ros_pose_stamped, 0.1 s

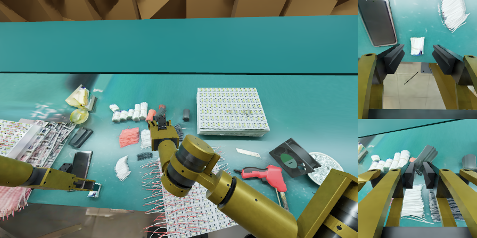R 625 76 100, 76 31 -58, 21 -95 -23, 17. L 340 301 72, 1 0 -100, 2 -100 0, 56. Camera 296 -59 626, 53 7 -84, 6 -100 -4
right_pose: {position: {x: 0.6249, y: 0.0764, z: 0.1001}, orientation: {x: -0.888, y: -0.043, z: -0.433, w: 0.152}}
right_gripper: {position: 0.0165}
left_pose: {position: {x: 0.3403, y: 0.3012, z: 0.0724}, orientation: {x: -1.000, y: -0.012, z: -0.005, w: 0.001}}
left_gripper: {position: 0.0560}

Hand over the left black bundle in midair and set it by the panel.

right_pose: {position: {x: 0.5461, y: 0.1184, z: 0.1058}, orientation: {x: -0.875, y: -0.138, z: -0.422, w: 0.192}}
right_gripper: {position: 0.0109}
left_pose: {position: {x: 0.3405, y: 0.3013, z: 0.0726}, orientation: {x: -1.000, y: -0.012, z: -0.005, w: 0.001}}
left_gripper: {position: 0.0576}
